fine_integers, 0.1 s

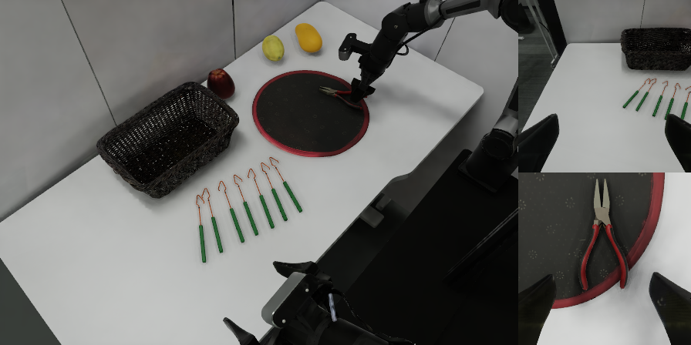R 346 -286 63, 20 6 -98, 34 -94 1, 88. L 110 323 251, 88 8 -47, 7 -100 -3, 100. Camera -14 451 839, 38 -39 -84, -71 -71 1
34626,-28589,6335,-30489,-5350,-3212,8844,11018,32343,25072,-26355,-718,-15889,9980

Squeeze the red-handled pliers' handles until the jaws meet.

34954,-28605,5566,-30387,-5437,-2769,8804,11019,32342,25073,-26355,-718,-15890,9980
